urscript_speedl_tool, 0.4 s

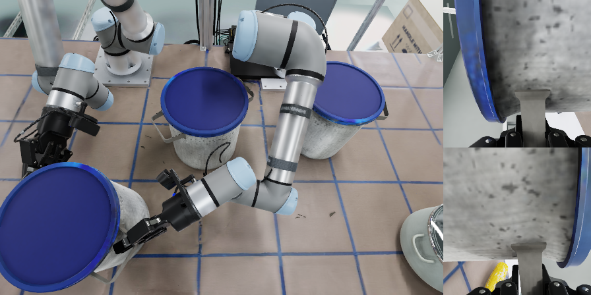R -405 561 217, -17 30 -94, -18 -95 -27, 23. L -180 565 72, -85 17 -51, 10 98 16, 21. Camera 795, 5 87 49, 100 -6 0

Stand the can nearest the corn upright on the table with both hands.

speedl(in_tool([0.007, -0.025, -0.017, 0.00, 0.00, 0.00]), a=5) # right
rq_move(254) # right
speedl(in_tool([0.008, 0.023, -0.019, 0.00, 0.00, 0.00]), a=5) # left
rq_move(255) # left
